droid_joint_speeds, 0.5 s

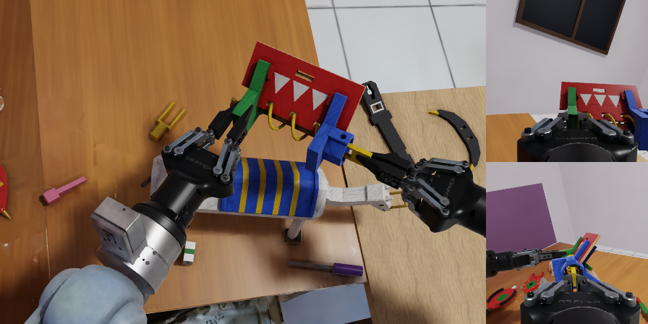R joints -43 40 -1 111 60 -22 -15, 512 -32 284, 55 80 -24, 77 -59 -23, 6. L joints 39 -36 14 -105 -67 -4 -2, 585 107 262, 81 -57 -10, -53 -80 27, 14. Camera 294 213 872, 34 -16 -93, -6 -99 14

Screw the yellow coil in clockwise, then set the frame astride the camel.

[-0.17, 0.28, 0.30, -0.01, 1.54, -0.38, 0.87, 1.00, 0.00, 0.00, 0.00, 0.00, 0.00, 0.00, 0.00, 1.00]
